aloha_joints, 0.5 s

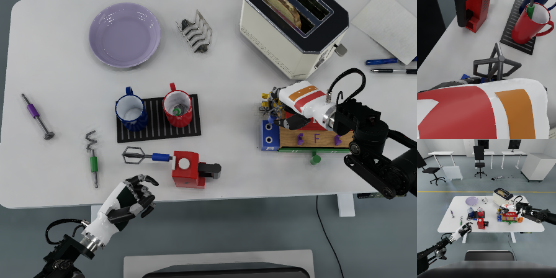R joints 62 -34 8 74 -79 7 -4, 470 -125 135, -13 62 -78, 90 40 17, 16, tips -50 111 194, -57 151 212, -55 106 159, -75 108 152, -96 111 146. L joints 6 40 -44 -97 30 -7 -20, 297 144 201, 37 -70 61, 78 -11 -61, 31, tips 34 110 188, 39 174 197, 42 129 142, 58 138 132, 77 146 123. Camera 166 35 1075, 26 -1 -97, -3 -100 0
[0.112, 0.689, -0.771, -1.699, 0.526, -0.115, -0.357, 0.30, 0.034, 0.110, 0.188, 0.039, 0.174, 0.197, 0.042, 0.129, 0.142, 0.058, 0.138, 0.132, 0.077, 0.146, 0.123, 1.076, -0.595, 0.136, 1.285, -1.383, 0.125, -0.072, 0.16, -0.050, 0.111, 0.194, -0.057, 0.151, 0.212, -0.055, 0.106, 0.159, -0.075, 0.108, 0.152, -0.096, 0.111, 0.146]

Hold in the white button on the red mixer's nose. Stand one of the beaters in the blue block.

[0.177, 0.536, -0.779, -1.597, 0.311, -0.073, -0.340, 0.29, 0.034, 0.110, 0.188, 0.039, 0.174, 0.197, 0.042, 0.129, 0.142, 0.058, 0.138, 0.132, 0.077, 0.146, 0.123, 1.076, -0.596, 0.136, 1.286, -1.383, 0.125, -0.072, 0.00, -0.050, 0.110, 0.194, -0.057, 0.151, 0.212, -0.055, 0.106, 0.159, -0.075, 0.108, 0.152, -0.096, 0.111, 0.146]
